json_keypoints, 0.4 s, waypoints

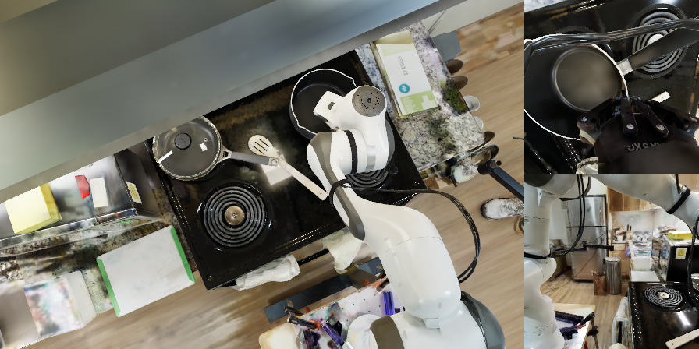R 617 -126 178, 5 0 -100, -98 20 -5, 5. Camera 452 177 1271, 13 -6 -99, -41 -91 0
{"arm": {"points": [611.8, -125.3, 297.5, 629.6, -128.0, 178.3, 605.3, -123.1, 177.1]}}

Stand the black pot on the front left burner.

{"arm": {"points": [559.9, -12.7, 392.9, 575.2, -16.2, 273.5, 555.9, -11.1, 272.5]}}
